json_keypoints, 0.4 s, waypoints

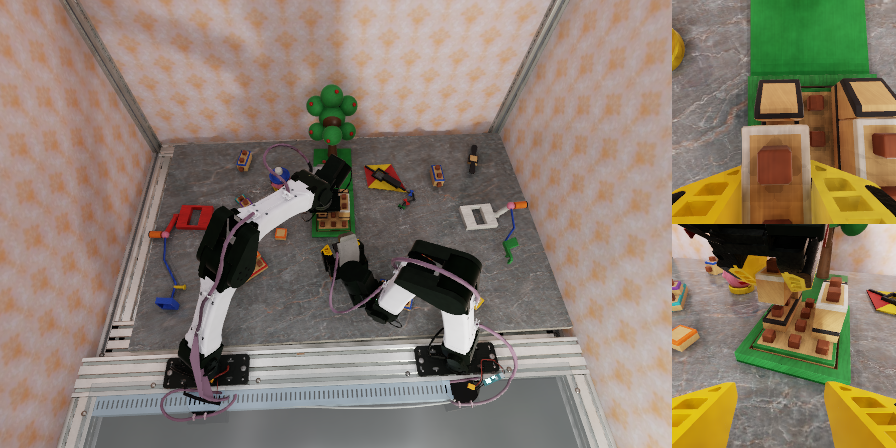R 298 -30 61, 93 27 -25, 28 -96 0, 56. L 433 13 78, 50 -1 -87, -3 -100 0, 31. Camera -175 4 956, 52 -3 -85, -5 -100 0
{"right": {"points": [186.1, -62.3, 91.0, 287.0, 6.4, 60.4, 308.2, -66.1, 60.7]}, "left": {"points": [373.3, 14.1, 182.4, 432.4, -12.7, 78.3, 433.8, 38.5, 78.5]}}

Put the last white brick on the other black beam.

{"right": {"points": [186.1, -62.6, 90.6, 286.9, 6.0, 60.3, 308.1, -65.7, 60.7]}, "left": {"points": [375.5, 14.5, 175.0, 434.7, 2.3, 70.9, 435.3, 22.3, 70.8]}}
